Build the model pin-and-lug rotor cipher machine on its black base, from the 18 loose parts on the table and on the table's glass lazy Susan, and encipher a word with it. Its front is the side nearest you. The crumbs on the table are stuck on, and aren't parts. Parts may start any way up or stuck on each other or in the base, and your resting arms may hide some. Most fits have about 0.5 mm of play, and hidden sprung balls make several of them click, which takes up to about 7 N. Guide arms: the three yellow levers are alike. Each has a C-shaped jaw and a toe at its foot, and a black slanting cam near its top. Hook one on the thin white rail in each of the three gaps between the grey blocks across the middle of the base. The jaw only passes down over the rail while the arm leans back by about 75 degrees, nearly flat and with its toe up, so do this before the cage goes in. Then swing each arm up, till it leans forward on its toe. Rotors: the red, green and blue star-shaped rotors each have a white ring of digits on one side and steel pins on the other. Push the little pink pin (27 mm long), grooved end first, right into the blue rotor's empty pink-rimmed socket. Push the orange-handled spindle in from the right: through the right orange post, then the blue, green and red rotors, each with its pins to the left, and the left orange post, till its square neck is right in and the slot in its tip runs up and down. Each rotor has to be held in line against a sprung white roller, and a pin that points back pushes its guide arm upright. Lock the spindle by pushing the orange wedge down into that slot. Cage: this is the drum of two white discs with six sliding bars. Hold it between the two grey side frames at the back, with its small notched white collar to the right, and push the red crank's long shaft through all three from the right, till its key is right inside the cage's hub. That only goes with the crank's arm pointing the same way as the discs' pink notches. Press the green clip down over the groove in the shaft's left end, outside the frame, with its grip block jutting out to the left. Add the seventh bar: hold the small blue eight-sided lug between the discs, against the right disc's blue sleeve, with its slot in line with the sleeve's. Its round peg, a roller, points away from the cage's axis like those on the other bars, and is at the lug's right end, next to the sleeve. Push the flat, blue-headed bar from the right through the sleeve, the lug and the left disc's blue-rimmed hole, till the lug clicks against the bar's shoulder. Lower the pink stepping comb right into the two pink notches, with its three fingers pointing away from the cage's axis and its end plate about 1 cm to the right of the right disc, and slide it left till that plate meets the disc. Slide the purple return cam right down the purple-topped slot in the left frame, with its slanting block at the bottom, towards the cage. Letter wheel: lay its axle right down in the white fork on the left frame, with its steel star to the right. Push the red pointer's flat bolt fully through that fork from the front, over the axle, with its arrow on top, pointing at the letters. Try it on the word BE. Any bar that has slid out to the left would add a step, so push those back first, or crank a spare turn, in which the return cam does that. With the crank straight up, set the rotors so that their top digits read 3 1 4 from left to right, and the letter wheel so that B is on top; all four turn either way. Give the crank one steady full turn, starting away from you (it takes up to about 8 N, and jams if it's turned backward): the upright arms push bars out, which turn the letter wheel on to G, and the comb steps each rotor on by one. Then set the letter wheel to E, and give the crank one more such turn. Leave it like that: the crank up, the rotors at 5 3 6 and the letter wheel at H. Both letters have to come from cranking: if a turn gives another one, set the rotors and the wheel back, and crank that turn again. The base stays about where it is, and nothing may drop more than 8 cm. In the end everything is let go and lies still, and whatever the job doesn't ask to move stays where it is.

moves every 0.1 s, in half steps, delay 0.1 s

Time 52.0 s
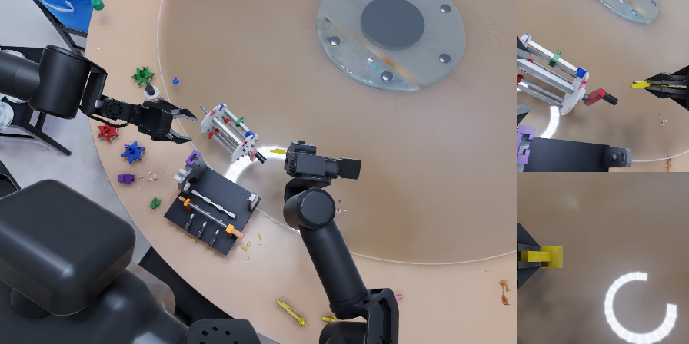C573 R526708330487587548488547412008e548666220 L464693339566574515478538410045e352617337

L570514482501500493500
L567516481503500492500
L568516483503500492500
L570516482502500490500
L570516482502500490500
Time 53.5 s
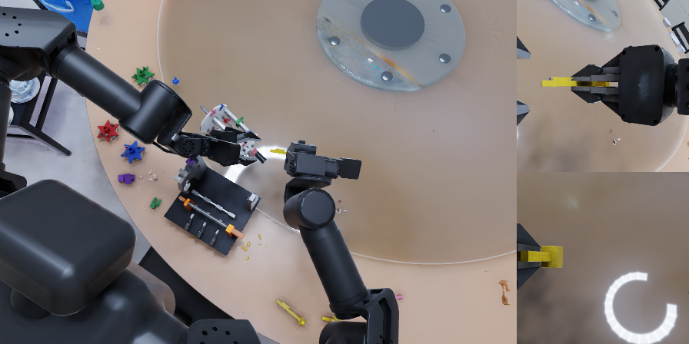C573 R526708330487587548488547412008e548666220 L502701330578560519486546412045e390627347

L515502499501498497500
L513502500
L512504498
L513502500501500497500
L511502499
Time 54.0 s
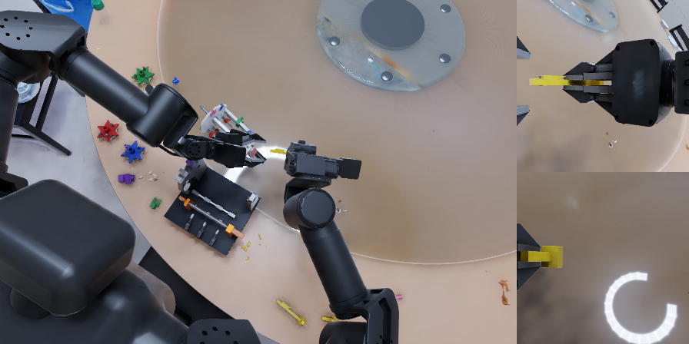C573 R526708330487587548488547412008e548666220 L506702329579558519487546412045e393628347

L505502502
hold
hold
hold
hold
L517510507503498501480
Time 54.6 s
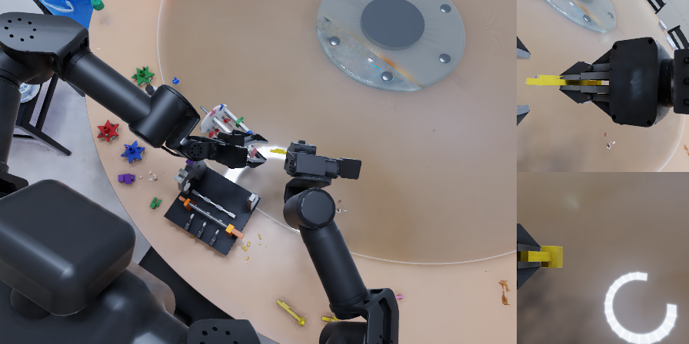C573 R526708330487587548488547412008e548666220 L506702330579558520488546412045e395629347

L531520511504498503480
L530524509504498503486
L522520509504498503500
L519516506
L517512507
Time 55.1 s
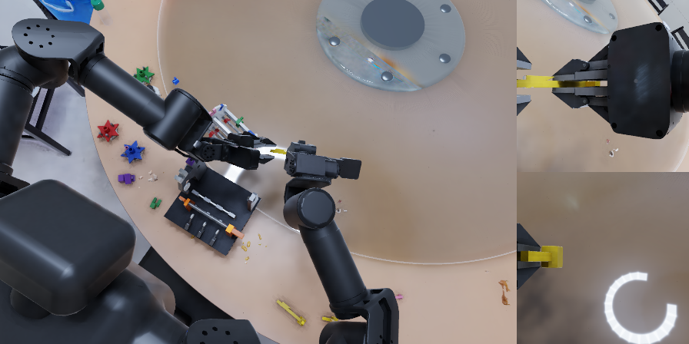C573 R526708330487587548488547412008e548666220 L513707332578559523488549414025e401631346

L512510505
L511508503
L509508500
L507508501
L508508503
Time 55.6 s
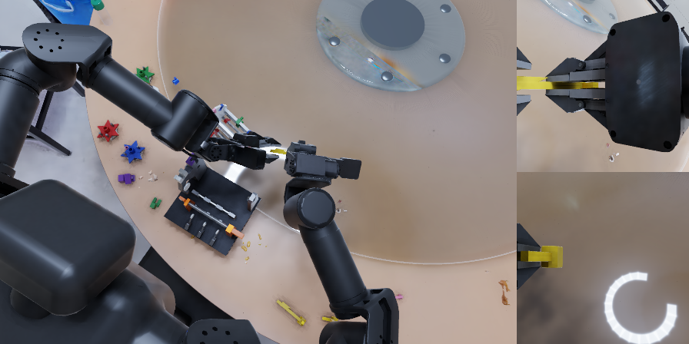C573 R526708330487587548488547412008e548666220 L515709333578559523489549414025e404633345

L508508503
L504504500500500500475
L502502499498500501475
L500500500500500500486
L500500500500500500488
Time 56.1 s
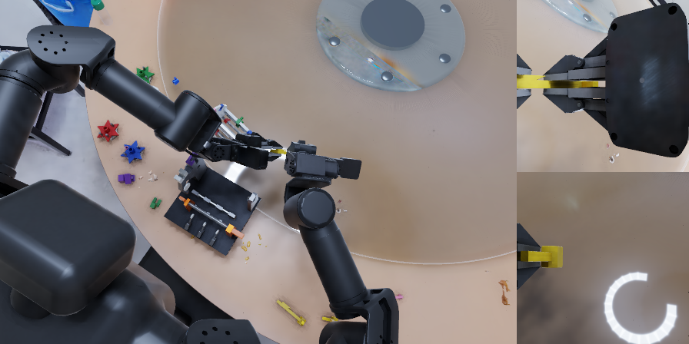C573 R526708330487587548487547412008e548666220 L517710333578559523488549413014e405634345

L500500500500500500488
L500500500500500500488
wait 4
R499500498500500500514
R500500500500500500510
R498500501500500500508
hold
hold
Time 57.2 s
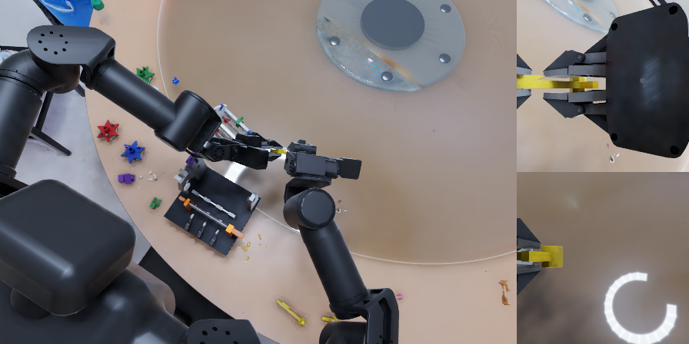C573 R526708330487587548487547412017e548665219 L516710333578559523488549414013e405634345

hold
R503486492
R505470484
R507460478
R510462479
R507478487
R504492495
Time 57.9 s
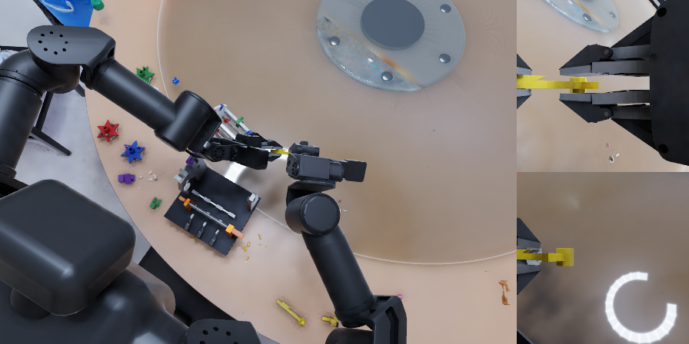C573 R526701326487587548488547413017e550663217 L517710333578559523488549414013e405634345

hold
hold
R504500498
R504500498
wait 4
R505480484502496499500
R508460469505492497500
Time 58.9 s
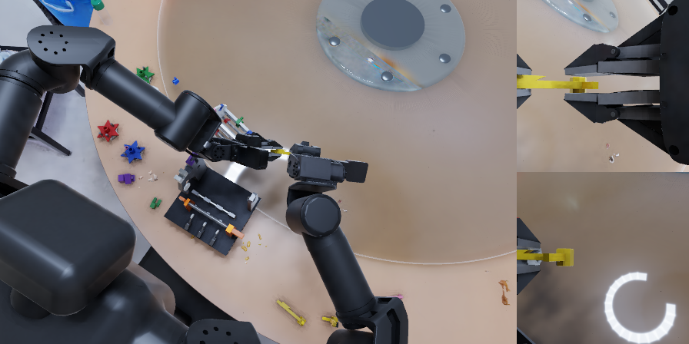C573 R526700324486587548488547412017e551660214 L517710333578559523488549414013e405634345

R513462464512482494500
R508480467518472491500
R511492460517470489500
R512494458517470489500e504456430
R515494454517470489500e501448432
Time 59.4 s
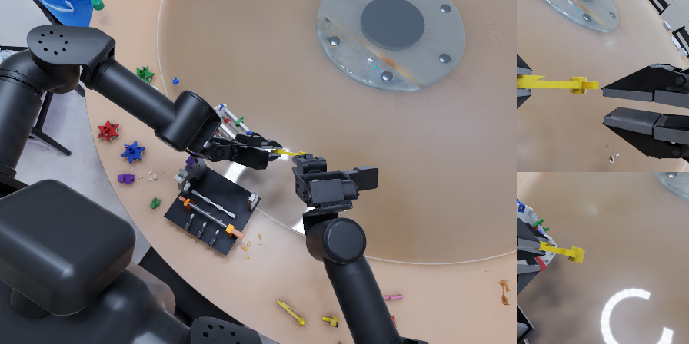C573 R528693314479579557515561422017e554647198 L517710333578559523488549414013e405634345

R515500451517472489500
R517500446516472487500
R516502444516470487500
R517502442516470487500 L492494497501514506490
R518504439514470488500 L483488493502530512490
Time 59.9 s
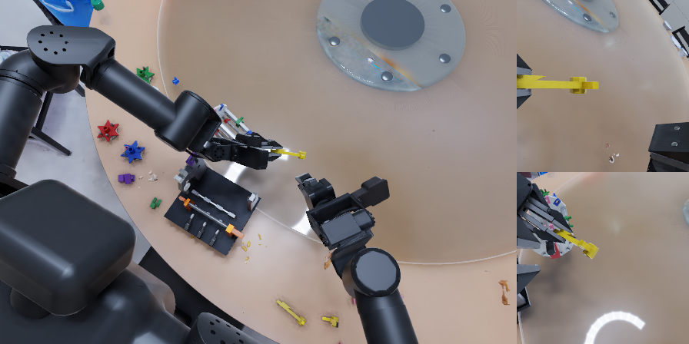C573 R531691303471572564539569439017e554630187 L516710332577560519484548414013e404632345

R517508437514470488500 L477486499503534514490
R517508437515470490500 L476490497503534514490
R514508436515470490500 L472494494501534515490
R515508438514472488500 L470494495501534515490
R513508439514472488500 L469496496503534514490
